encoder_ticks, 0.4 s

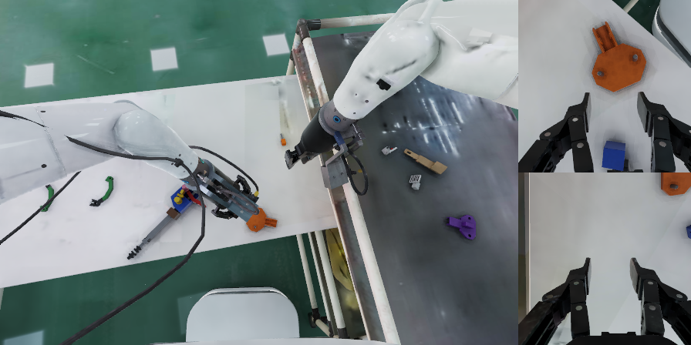R joints 112 -64 -103 80 -95 -66 -57, 381 -140 168, 2 12 -99, -37 92 10, 41. L joints -85 70 90 -68 94 52 -2, 276 0 72, -12 -40 -91, -80 58 -16, 49. Camera 138 0 809, 32 -6 -95, -2 -100 5
3317,1316,879,2953,966,1300,1403,41,1079,2849,3073,1272,3122,2638,2022,49

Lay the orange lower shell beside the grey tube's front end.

3335,1341,899,2946,976,1267,1406,42,1165,2883,3047,1324,3098,2565,1998,50
